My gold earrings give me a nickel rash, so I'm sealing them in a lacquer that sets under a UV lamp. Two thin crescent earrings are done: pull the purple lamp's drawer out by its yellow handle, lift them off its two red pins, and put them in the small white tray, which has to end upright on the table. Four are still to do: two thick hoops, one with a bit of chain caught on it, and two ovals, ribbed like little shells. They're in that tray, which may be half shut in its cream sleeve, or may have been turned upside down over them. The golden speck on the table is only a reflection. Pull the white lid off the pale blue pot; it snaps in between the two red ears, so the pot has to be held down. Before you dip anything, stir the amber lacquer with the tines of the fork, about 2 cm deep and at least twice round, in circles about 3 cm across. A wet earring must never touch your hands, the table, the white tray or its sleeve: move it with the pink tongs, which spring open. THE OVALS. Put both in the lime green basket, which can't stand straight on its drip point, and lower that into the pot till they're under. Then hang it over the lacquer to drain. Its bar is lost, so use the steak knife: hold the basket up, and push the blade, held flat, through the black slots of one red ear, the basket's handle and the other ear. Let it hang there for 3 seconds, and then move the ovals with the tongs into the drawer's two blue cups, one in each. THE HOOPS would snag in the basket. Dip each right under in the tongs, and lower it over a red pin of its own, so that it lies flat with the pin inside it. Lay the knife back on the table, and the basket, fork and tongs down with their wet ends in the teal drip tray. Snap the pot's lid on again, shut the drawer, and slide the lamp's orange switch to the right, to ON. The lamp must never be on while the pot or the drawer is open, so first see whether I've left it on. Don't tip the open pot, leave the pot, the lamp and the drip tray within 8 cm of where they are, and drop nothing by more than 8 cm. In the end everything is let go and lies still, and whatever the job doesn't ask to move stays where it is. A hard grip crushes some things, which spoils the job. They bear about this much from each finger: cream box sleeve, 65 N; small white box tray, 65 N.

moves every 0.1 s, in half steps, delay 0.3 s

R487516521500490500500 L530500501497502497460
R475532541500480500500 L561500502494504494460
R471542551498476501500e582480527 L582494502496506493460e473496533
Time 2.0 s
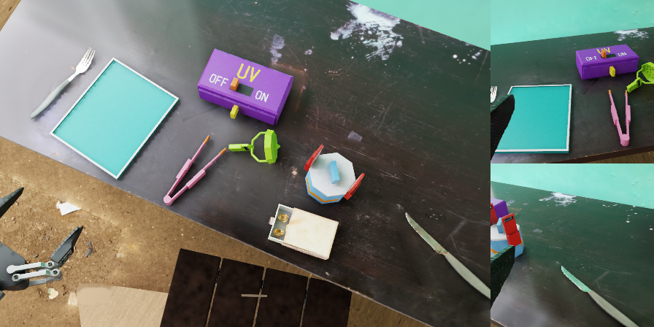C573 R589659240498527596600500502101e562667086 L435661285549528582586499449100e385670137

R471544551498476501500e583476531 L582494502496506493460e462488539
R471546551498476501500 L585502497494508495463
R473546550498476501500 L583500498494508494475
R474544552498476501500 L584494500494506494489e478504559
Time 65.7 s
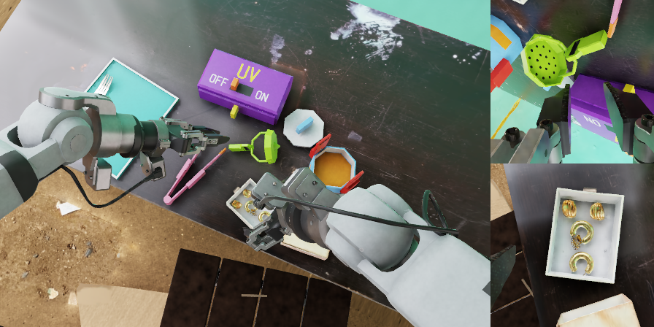C573 R508701290465590527561500580100e593598208 L492700324575562523440548564024e382616243

L499500498574560523500e498494499
L501510496534544515500e516506510
L502516493493526504500
L497516511486516502500
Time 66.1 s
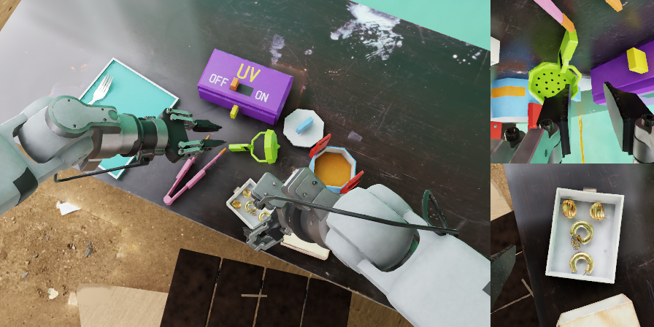C573 R508701290465590527561500580100e593598208 L492699324575562523475494597024e383612244

L494510514494506502500
L495512510494506502500
L496514501490512503500
L497518505489512503500
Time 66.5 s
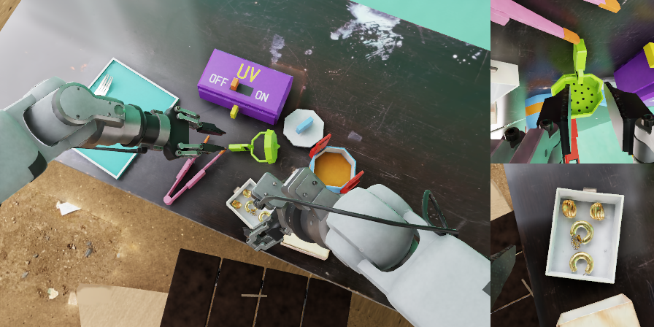C573 R508701290465590527561500580100e593598208 L493702322576565510495491599024e389614248

L495518510489510503500
L494514508492506502500
L495506510
L495502504
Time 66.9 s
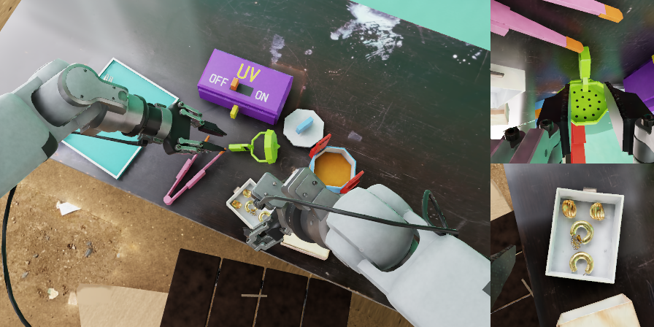C573 R508701290465590527561500580100e593598208 L493704322575566498504498600024e395615251

hold
hold
hold
L514512498
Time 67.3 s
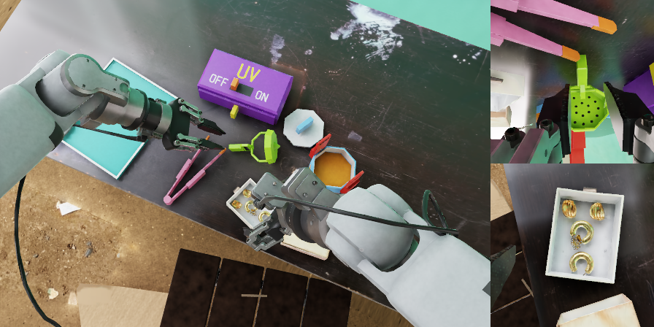C573 R508701290465590527561500580100e593598208 L492705323574567496505500600024e399617253

L524520497
L527520494
L518516499
L513514500
L511514501
L509510501
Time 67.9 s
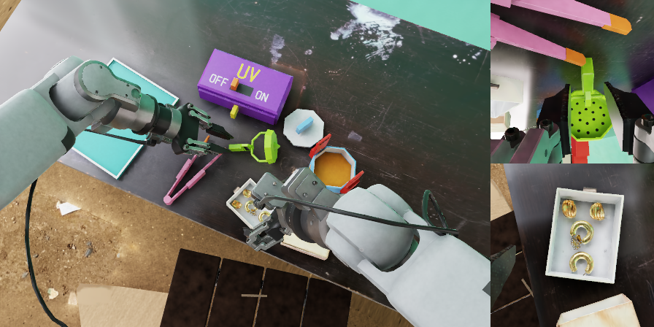C573 R508701290465590527561500580100e593598208 L496709322574567495506501600024e401618253

L507510502
L507510502
L507512502
L507510502
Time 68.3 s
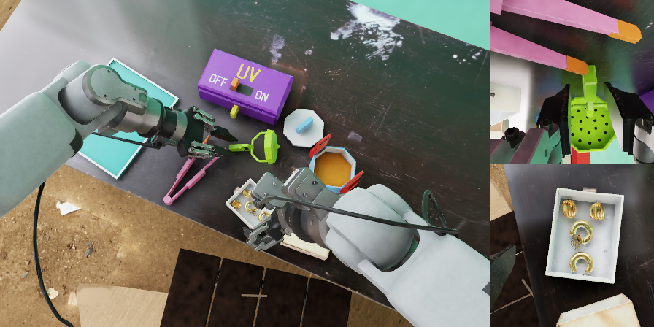C573 R508701290465590527561500580100e593598208 L498711322574567495505501600024e403620254

L503504503502500499475
L501500504502500499475
L501500502500500500485
L499500502500500500492
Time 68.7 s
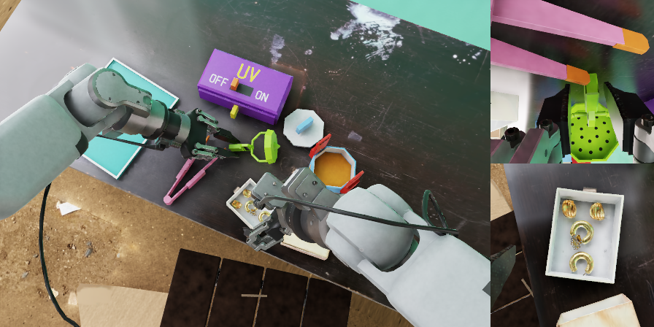C573 R508701290465590527561500580100e593598208 L499713321574567495506501600019e404621254

L499500502500500500492
L501500502500500500492
hold
hold
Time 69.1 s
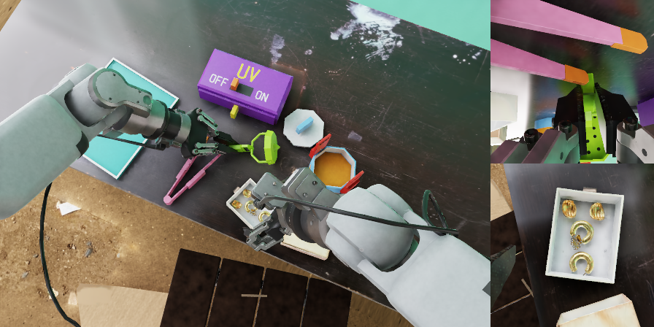C573 R508701290465590527561500580100e593598208 L499713322575566496506500600008e404621254

hold
hold
R495506506502514501460 L500476500
R493514511506526505460 L498452499502498499491
R487520498502526506460 L489430491508492498492
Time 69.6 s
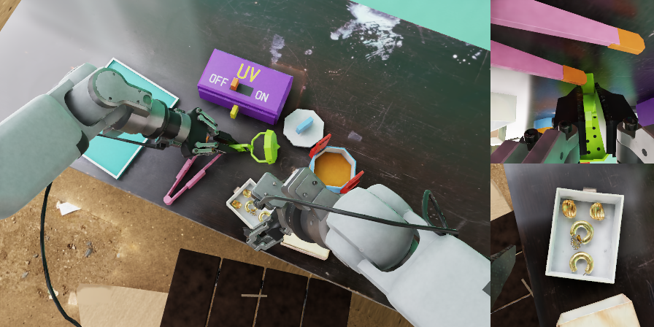C573 R508701290465590527561500580100e593598208 L499713322575566496506500600008e403620254

R487518498502524506464e495496504 L482426481511488497492
R487508500504516505476e486474510 L487444472510492497491
R494512500504516501487 L493446469510492497491
R495514504502522501500 L488438468513488496491
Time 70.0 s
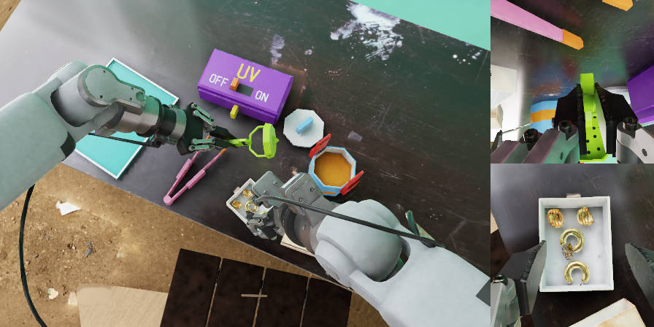C573 R507703293468588536574500568056e594602208 L497705322575566501501497600008e397616252

R486514496501516504500e488496510 L486442473511490497491
R485512498504516505500e486492510 L488442468511492497491
R495512504504520501500 L486436469513488496491
R493514498501516502500 L487444471511490497491
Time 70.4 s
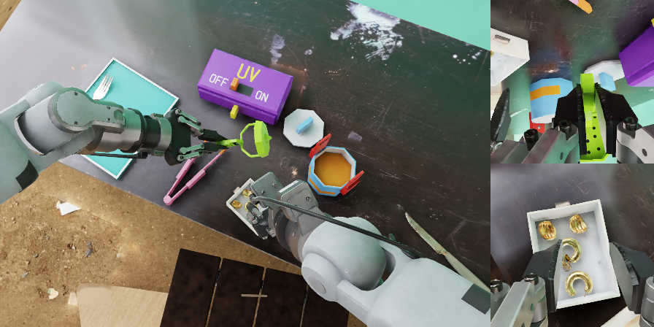C573 R506705295472586542583500556038e592601209 L494694317575565513492489599008e383610244

R488508493499506502500 L498470480471470488491
R493502496 L503490491435446478491
R493498498 L499498502424436477491e494532494
R494500495e493484504 L495500504424436477492e494532494
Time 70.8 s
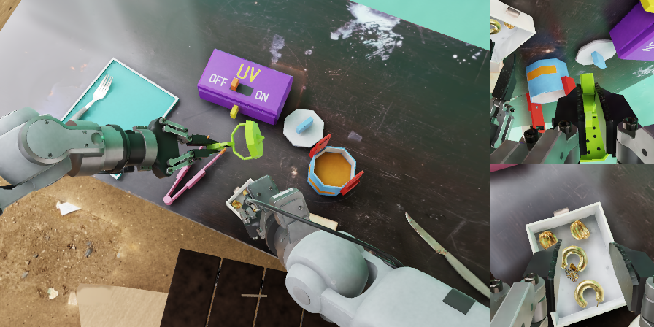C573 R506707296476585547589500546038e590601211 L491684313575562523481488597008e373607236

R494500495e493482504 L497496505423436475492
R499500496 L493500504424436477492
L493502504424436477492
L494502502424436477492
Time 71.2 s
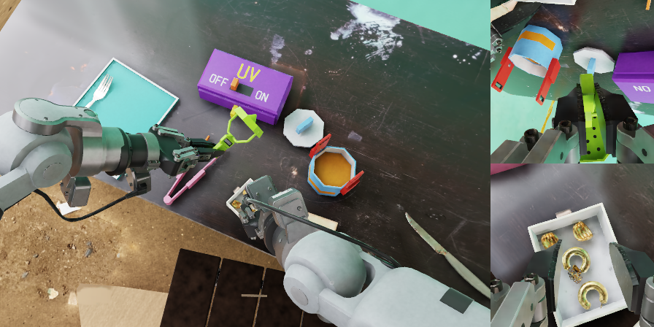C573 R505707296476585548589500545038e589600212 L492683312575562522444543570008e372611235

L493502504422436478492
L493502504422436478492
Re493484504 L493502504422436478492
Re491482505 L494504500422436478492
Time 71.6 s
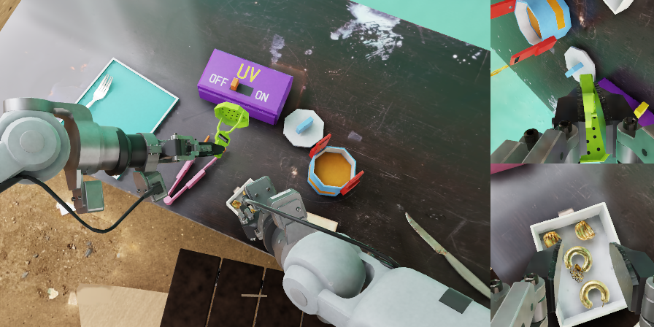C573 R505707295476585547589500546038e589599212 L492683312576561523436577504008e372614234

L492504502422436478492
L494502500424438477492e493526490
L496500499424438477492e492530488
L497500497422436476492
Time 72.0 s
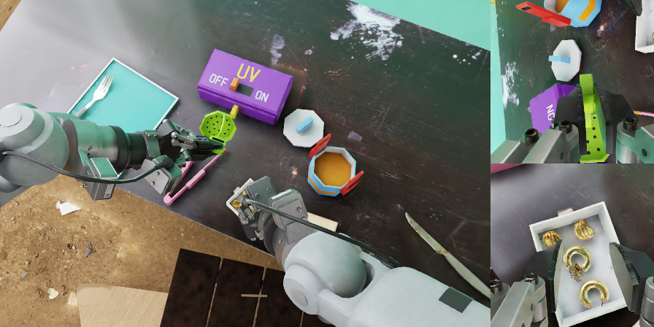C573 R505707295476585547589500546038e588598212 L491684313576561523465567435008e372615234

L488504481445478485492
L477506467472518490492
L477504492488514495492
L479508494489512497492
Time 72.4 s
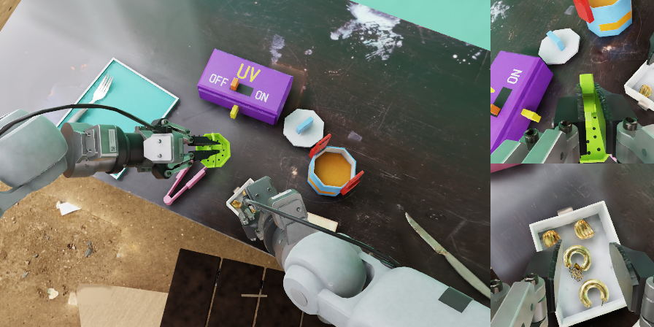C573 R505707295476585547589500546038e588597212 L491684311576561520507523403008e371619232

L485506477486520494492
L481508485486516494492
Re494490502 L486506496493508498492
Re494488502 L490506495495508497492
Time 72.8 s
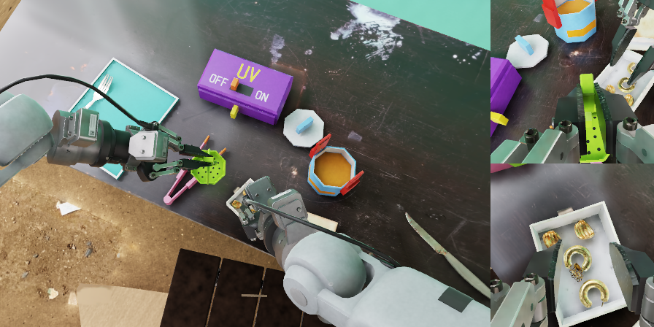C573 R505707295476585547589500546038e588597212 L487685306581559502495511401008e372620234

L492504488493510496492
L489506491491508497492
L489504491491510499492
L488504489493510498492
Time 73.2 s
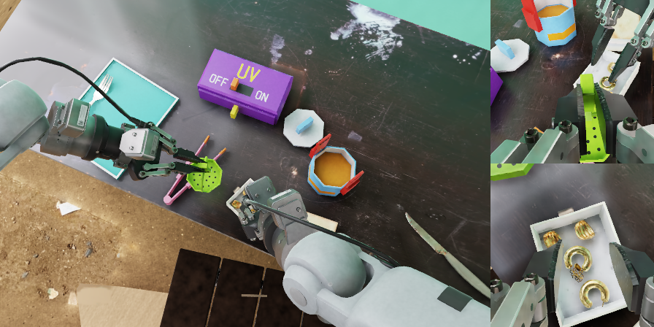C573 R505707295475585547589500546038e587596213 L485686303582556492487505401008e375621236

L491504492493508496492e512514507
L493504496495504497492
hold
hold
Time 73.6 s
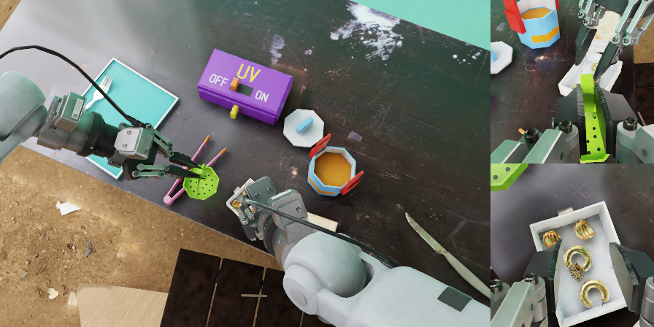C573 R505707295476585547589500546038e587596213 L483686301582554483480500402008e377622238

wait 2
R490506516500500500494
R483510526500500500494
R485510527500500500487
R496514516500500500489
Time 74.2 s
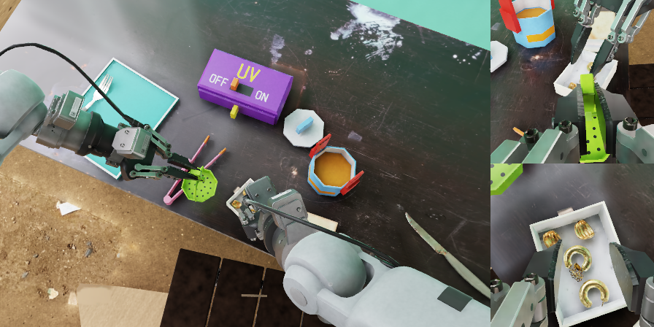C573 R504708296475585547589500546037e587596213 L482687301583553481479498402008e378624238

R502518508500502500492
R503520503
R502514501
R503514503e506520498
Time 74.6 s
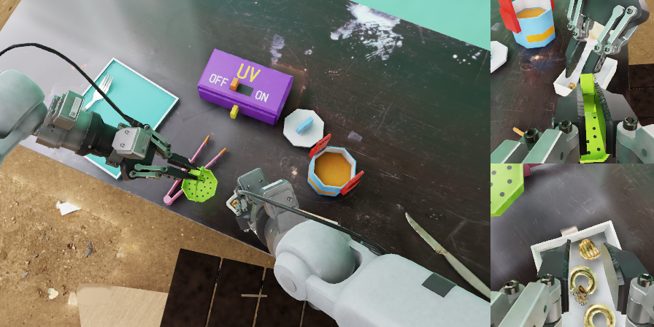C573 R502710299475585547589500546024e584598216 L482687301583553481479498402008e378624238

R503516503e506522498
R504518501
R507514504
R506508505
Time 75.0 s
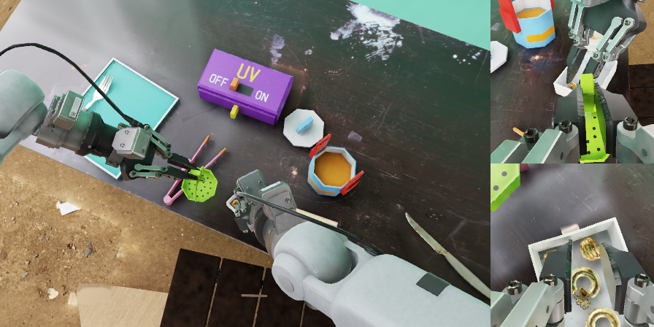C573 R501713299475585547589500546023e583600216 L482687300583553481479498402008e378624238

R505506503502500499494
R503504503502500499494
R504504501500500500488
R504502499500500500490
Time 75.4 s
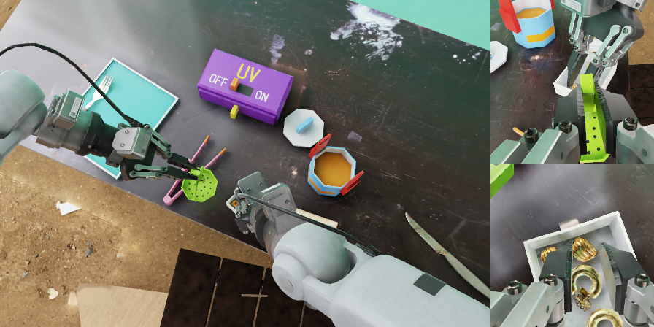C573 R502715299475584547589500546022e583602216 L482687300583553481479498402008e378624238

R504502501500500500490
R504502501500502500494
R502502499500502500494
R502502499500500500494
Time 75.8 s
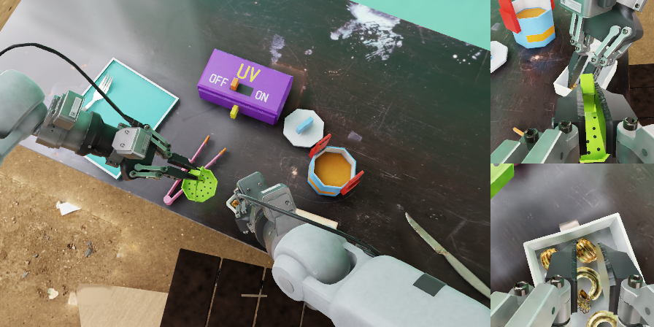C573 R502715299475584548589500546018e583602216 L482687300583553481479498402008e378624238

R501502498498500501504
hold
hold
hold
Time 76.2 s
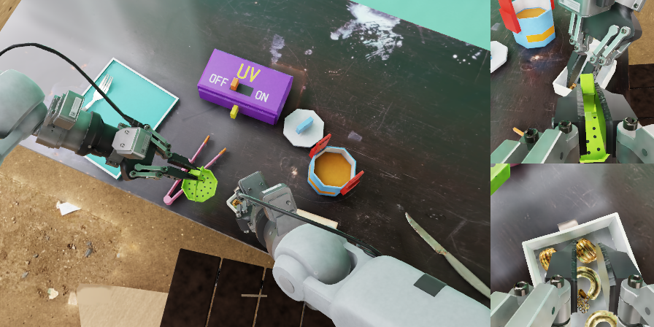C573 R502715300475584548589500546018e584603216 L482687300583553481479498402008e378624238

hold
R500474500500498500500
R498446501501494502500
R487440504506482506500
R478450509511472509500
R480470504509468510500
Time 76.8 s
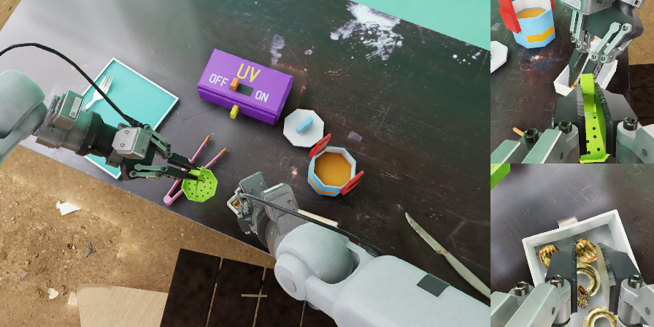C573 R502713299475585546588501547018e584602215 L482687300583553481479498402008e378624238

R483476505509468510500
R487478512509470510500
R486478510509470510500
R486478510511470509500e507514496
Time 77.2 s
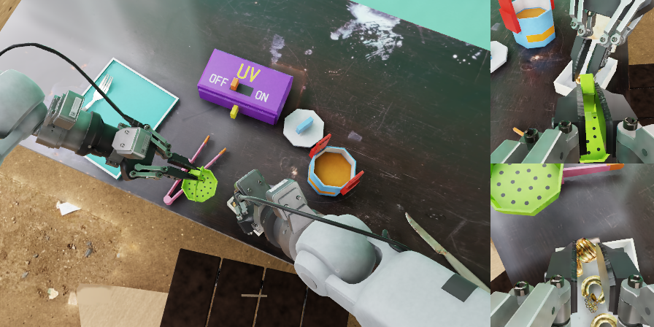C573 R498705298460581543577504564018e587598213 L482687300583553481479498402008e378624238

R486478510511470509500e506518498
R482478510510470512500
R483478512510468512500
R482480510510468512500
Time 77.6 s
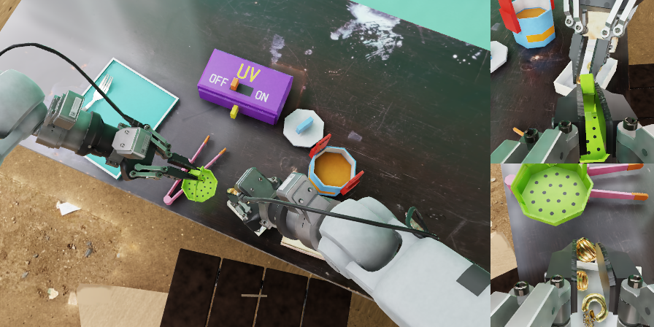C573 R494702298445575537559504580018e588599212 L482687300583553481479498402008e378624238

R484484509509470510500
R484484509509470510500
R482482510509468510500
R491488511506482505500
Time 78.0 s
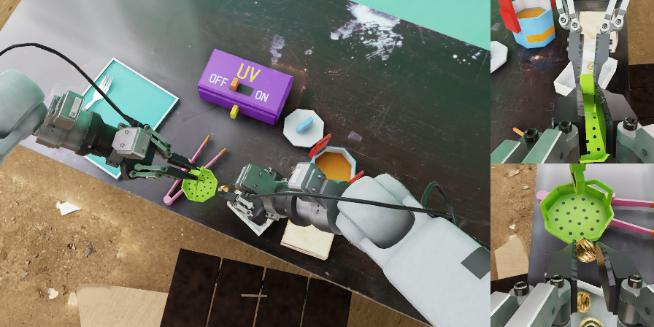C573 R490698298432568526539504592018e587602214 L482687300583553481479498402008e378624238

R498492513504496501500e499514502
R495492506e505510496
R494492502
R496494501
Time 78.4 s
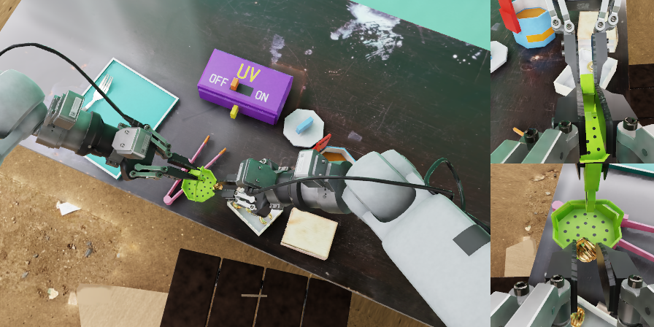C573 R488697298425564517523502597018e583605217 L482687301583553481479498402008e378624238

R498494501
R498496501
R498496501
R498496501
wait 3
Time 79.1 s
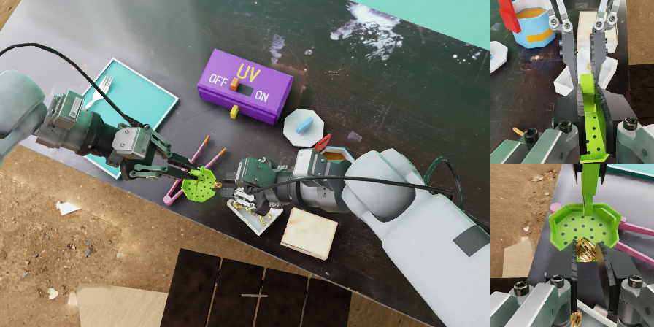C573 R488696299425564517523501597018e583606216 L482687301583553481479498402008e378624238

R485510505
R473518506500498500500
R468522505
R476518505
R483516507e489526505
R483514507e493528504
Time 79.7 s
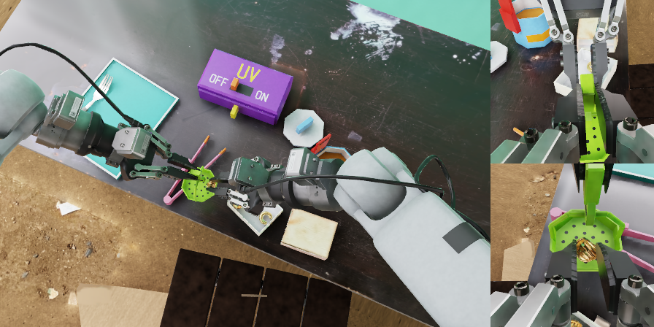C573 R484698299425564517522501598018e581608218 L482687301583553481479498402008e378624238

R489508503
R490508503
R489510505
R487514504
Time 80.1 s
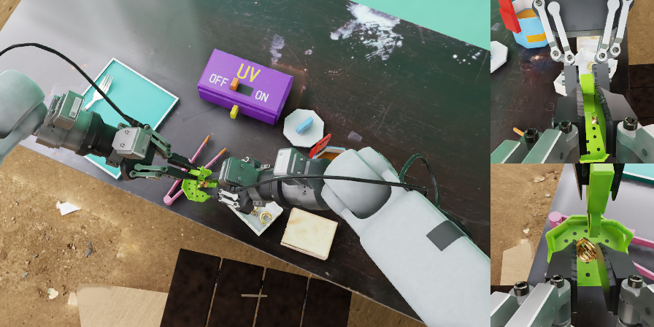C573 R481700300425564517522500598018e579611219 L482687301583553481479498402008e378624238

R487512504
R493508504
R497506503498500501514e500516500
R499504502498500501506e501516498
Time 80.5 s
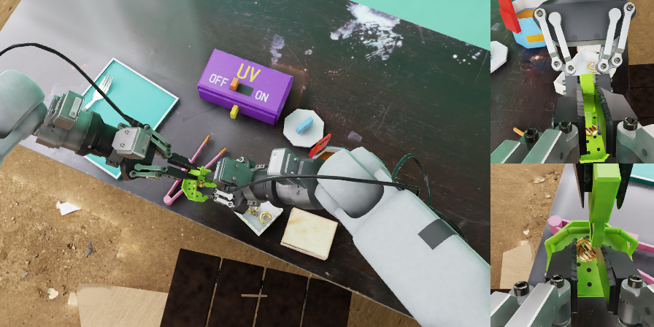C573 R479702300424563516522501598018e578613220 L482687301583553481479498402009e378624238

R499504502
R503504503
R503504503
R502504501
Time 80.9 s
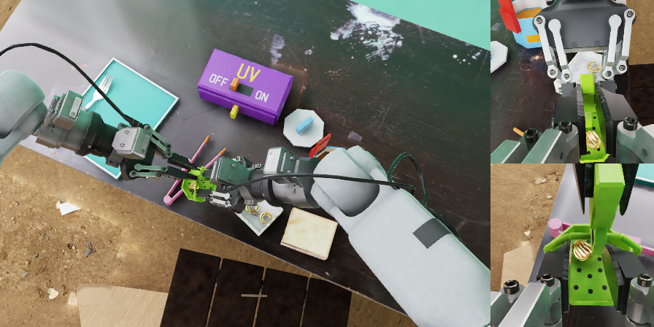C573 R477702300424563516521501598025e577615220 L482687301583553481479498402009e378624238

hold
hold
hold
hold
